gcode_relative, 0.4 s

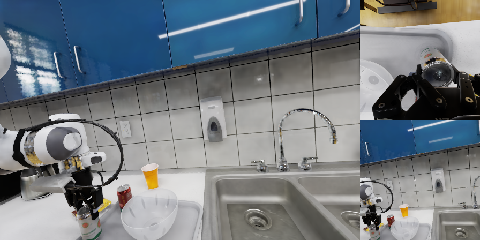R 407 136 105, -1 -1 -100, 7 100 -1, 58. Camera 46 -308 430, 97 22 -11, 20 -97 -14

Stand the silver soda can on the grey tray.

G91 G1 X-2.2 Y-7.9 Z-13.4 A0.2 B0.2 C-0.6 S18.1
